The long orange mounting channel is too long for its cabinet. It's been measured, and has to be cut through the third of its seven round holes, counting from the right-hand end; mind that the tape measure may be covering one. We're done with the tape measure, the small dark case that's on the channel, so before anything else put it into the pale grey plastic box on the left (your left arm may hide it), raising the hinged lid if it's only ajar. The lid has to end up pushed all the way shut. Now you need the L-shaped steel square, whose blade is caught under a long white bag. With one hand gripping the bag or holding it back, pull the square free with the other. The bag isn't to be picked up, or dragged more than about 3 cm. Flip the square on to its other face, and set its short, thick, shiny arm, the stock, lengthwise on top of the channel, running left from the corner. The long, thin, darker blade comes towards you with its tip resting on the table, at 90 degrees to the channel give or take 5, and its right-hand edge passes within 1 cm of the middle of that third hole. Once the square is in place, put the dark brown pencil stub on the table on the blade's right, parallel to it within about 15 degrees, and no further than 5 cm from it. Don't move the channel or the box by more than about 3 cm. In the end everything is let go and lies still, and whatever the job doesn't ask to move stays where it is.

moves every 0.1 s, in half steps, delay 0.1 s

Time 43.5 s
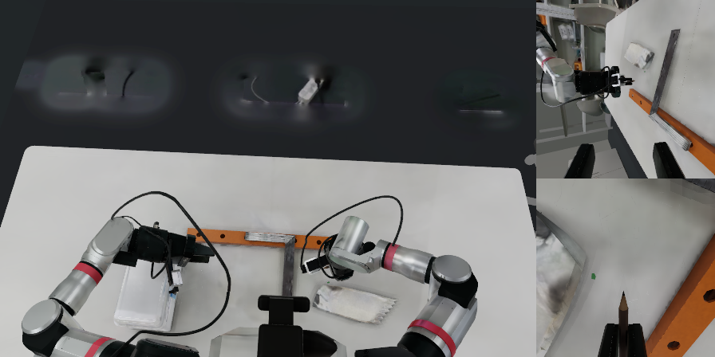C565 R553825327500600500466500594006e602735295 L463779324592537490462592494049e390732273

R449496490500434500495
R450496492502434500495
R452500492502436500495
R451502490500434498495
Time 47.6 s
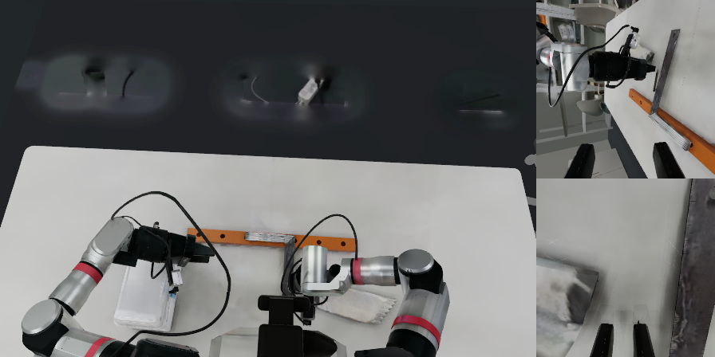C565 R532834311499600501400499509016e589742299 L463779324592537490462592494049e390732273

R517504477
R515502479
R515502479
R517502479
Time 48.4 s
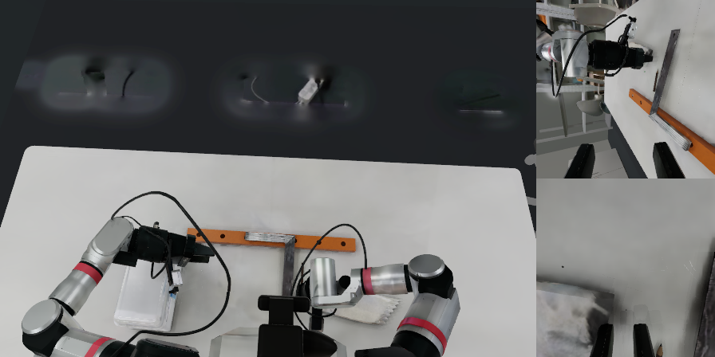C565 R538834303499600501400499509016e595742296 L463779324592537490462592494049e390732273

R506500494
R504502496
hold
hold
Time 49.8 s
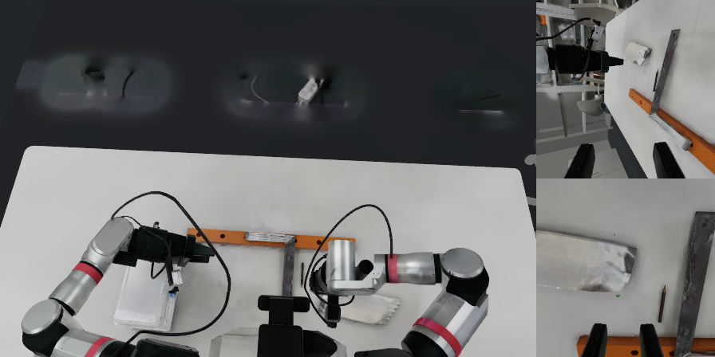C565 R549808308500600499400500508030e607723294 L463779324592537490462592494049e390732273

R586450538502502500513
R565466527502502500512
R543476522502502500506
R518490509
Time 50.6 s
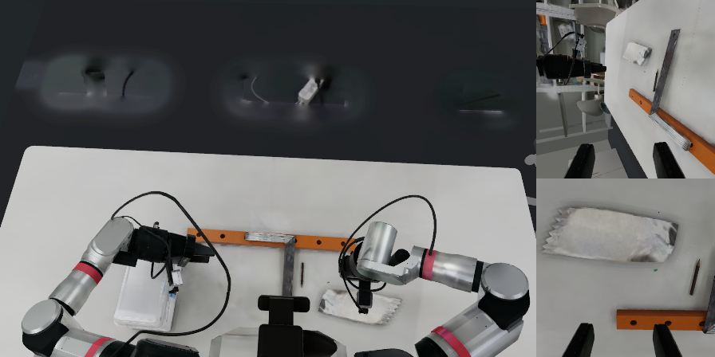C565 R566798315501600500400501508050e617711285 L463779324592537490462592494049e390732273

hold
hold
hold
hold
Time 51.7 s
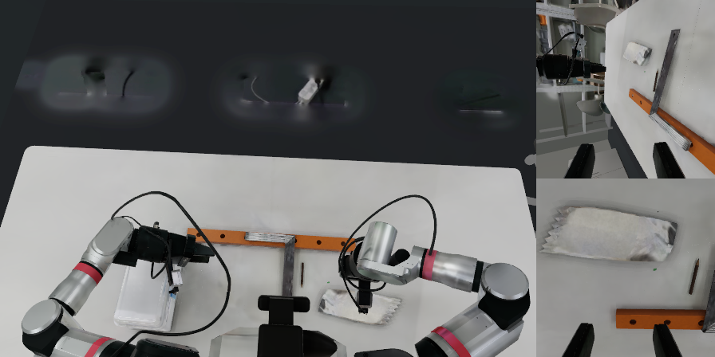C565 R566798315500600500400500508050e617711285 L463779324592537490462592494050e390732273

done
